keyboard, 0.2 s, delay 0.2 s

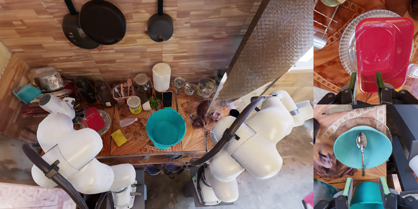R 560 978 374, -42 91 6, -11 1 -99, 50. L -548 1026 463, 10 99 10, 79 -15 60, 38. Camera 1210, -2 87 49, 100 2 0

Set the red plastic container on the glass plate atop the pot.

L> a1
